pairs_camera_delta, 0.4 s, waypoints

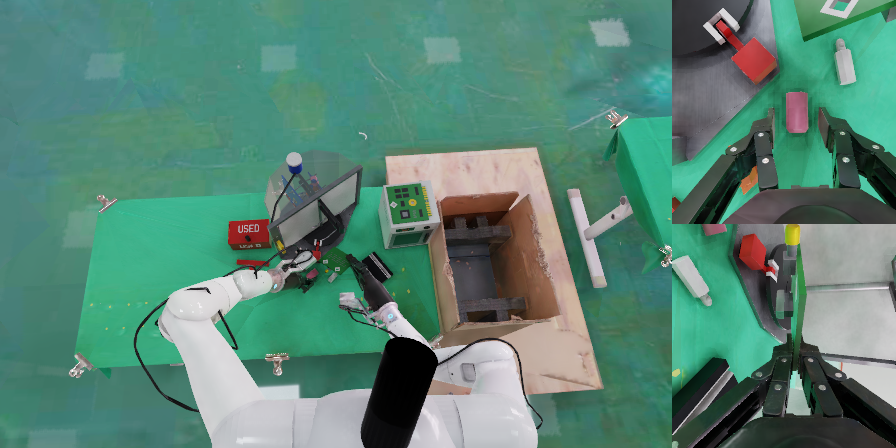R 46 112 1431, -44 -60 66, -6 -72 -69, 4. L -90 173 1488, 39 4 92, 64 71 -30, 43. Camera 1468, -1 -38 -93

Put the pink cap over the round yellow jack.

R: position x=-1 y=+1 z=+0 rotation rx=-0.2 ry=+0.4 rz=-0.3 grip=-4 | L: position x=+3 y=+1 z=+10 rotation rx=+0.3 ry=+0.2 rz=+0.0 grip=-4
